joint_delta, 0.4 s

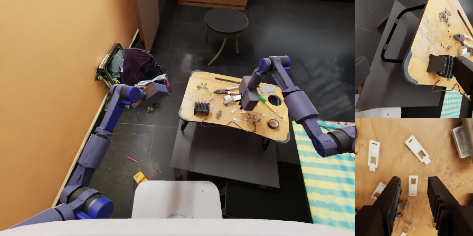R joints -44 77 69 -53 23 89 -82, 605 -344 63, 0 0 -100, 100 1 0, 22. L joints 51 114 -78 -65 -7 66 -36, 599 69 136, 45 -50 -74, 13 -78 61, 70. Base. Head 0 60. Camera 91 -1 816, 50 0 -87, 0 -100 0

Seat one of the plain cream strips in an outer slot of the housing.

R493501506543499459480495 L407539492686400394453499 B500500500 E500500
